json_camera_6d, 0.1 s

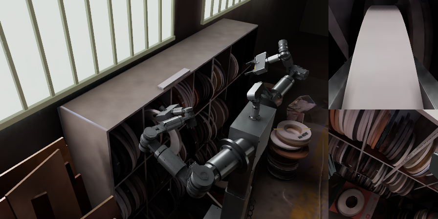R 643 -315 2240, -67 23 70, 25 -82 51, 96. L -57 37 2030, -70 12 71, 60 -45 67, 22. Base. Camera 1587, 0 -83 -56
{"right": {"position": [0.643, -0.315, 2.240], "rotation": [-0.696, -0.524, -0.491, 0.255, -0.820, 0.513], "gripper": 0.096}, "left": {"position": [-0.057, 0.037, 2.030], "rotation": [-0.395, -0.886, -0.242, 0.598, -0.448, 0.665], "gripper": 0.022}, "base": [0.000, 0.000, 0.000]}

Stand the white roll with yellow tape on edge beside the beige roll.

{"right": {"position": [0.643, -0.315, 2.240], "rotation": [-0.696, -0.524, -0.491, 0.255, -0.820, 0.513], "gripper": 0.096}, "left": {"position": [-0.061, 0.037, 2.034], "rotation": [-0.395, -0.886, -0.242, 0.598, -0.448, 0.665], "gripper": 0.000}, "base": [0.000, 0.000, 0.000]}
